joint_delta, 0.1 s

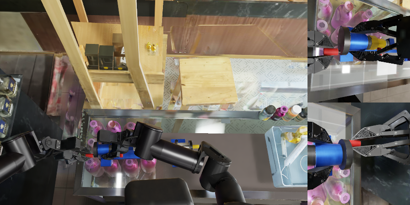R joints -47 -5 74 -87 -15 54 34, 342 218 73, -4 59 -81, 100 2 -3, 49. L joints 71 100 32 -106 31 -2 -38, 311 294 89, 2 -52 -85, -100 -5 0, 17. Camera 52 12 1342, 39 -1 -92, 2 -100 2

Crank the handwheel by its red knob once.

R500500499504501500498455 L518521499520510482514483
